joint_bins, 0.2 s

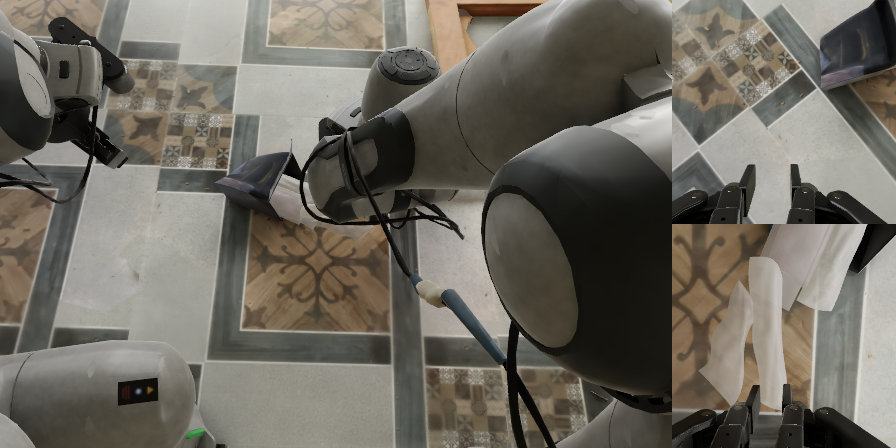R joints 28 15 0 -143 5 157 -79, 415 -11 54, -1 4 -100, 98 21 0, 23. L joints 19 -28 6 -164 -11 143 62, 350 370 202, 18 -10 -98, -50 -87 0, 33. Camera 3 -2 862, 41 5 -91, 18 -98 3

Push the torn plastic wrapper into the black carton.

129 130 127 130 127 127 130 0 128 128 128 128 128 128 128 91
